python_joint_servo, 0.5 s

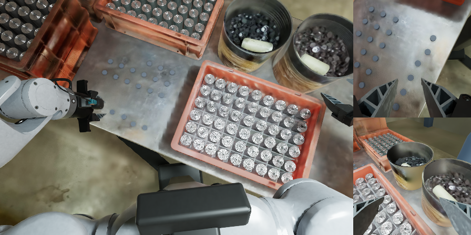R joints 14 57 -9 -127 55 32 49, 252 -408 279, 76 29 -58, 35 -94 -1, 78. L joints 14 -3 1 -126 -18 29 -56, 306 225 134, 15 -30 -94, -99 2 -16, 33. Camera 112 12 803, 20 -2 -98, -11 -99 0
right.servo_j([0.247, 0.993, -0.149, -2.220, 0.955, 0.567, 0.857])
right.gripper.move(0.078)
left.servo_j([0.236, -0.046, 0.026, -2.204, -0.309, 0.500, -0.975])
left.gripper.move(0.033)

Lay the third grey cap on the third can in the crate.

left.servo_j([0.277, -0.480, 0.169, -2.000, 0.017, 0.451, -1.139])
left.gripper.move(0.032)
